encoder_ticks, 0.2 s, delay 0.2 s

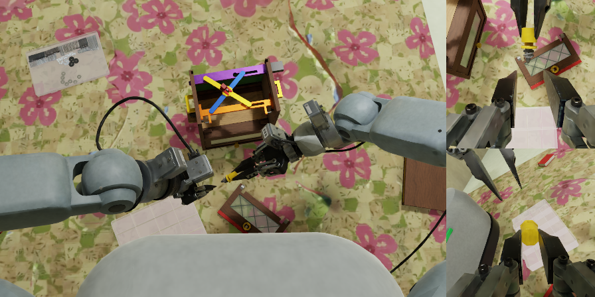R joints 4 44 -90 83 69 11 -55, 283 -27 260, -33 86 -39, 88 14 -46, 17. L joints -5 -29 80 -130 -67 35 -11, 263 30 288, 14 -51 -85, -92 -37 7, 25. Camera 97 6 1200, 26 0 -97, -2 -100 0
2099,2543,1025,2994,2835,2173,1428,17,1994,1714,2959,568,1283,2451,1922,25

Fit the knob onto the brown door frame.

2151,2433,996,3165,2711,2141,1616,0,1923,1710,3049,646,1415,2371,2114,79
